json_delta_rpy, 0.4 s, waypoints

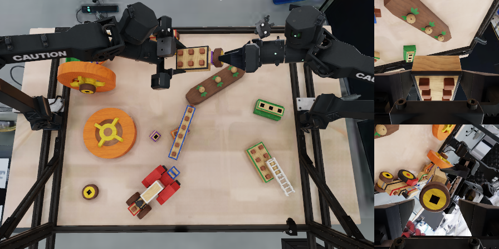R 127 -129 254, 11 93 -35, -57 34 75, 70. L 138 -8 216, 11 -78 -62, 97 -4 22, 63. Camera -172 -22 805, 20 0 -98, -1 -100 0

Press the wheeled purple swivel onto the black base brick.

{"right": {"position": {"x": -41.0, "y": -86.8, "z": 67.4}, "rotation": {"roll": 0.0, "pitch": 0.1, "yaw": 0.4}, "grip": 0.90}, "left": {"grip": 0.28}}
